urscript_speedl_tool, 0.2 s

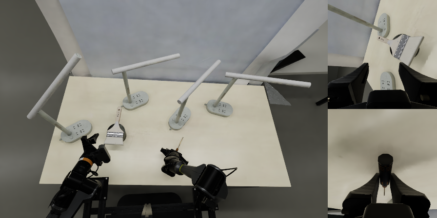R 149 1049 206, 22 89 40, -88 0 48, 19. L -240 846 219, 15 55 82, 32 76 -57, 59. Camera 1066, 7 90 42, 100 -8 0

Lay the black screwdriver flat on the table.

speedl(in_tool([-0.020, 0.002, -0.029, -0.02, -0.03, 0.00]), a=5) # right
rq_move(255) # right
speedl(in_tool([0.000, 0.000, 0.000, 0.00, 0.00, 0.00]), a=5) # left
rq_move(102) # left
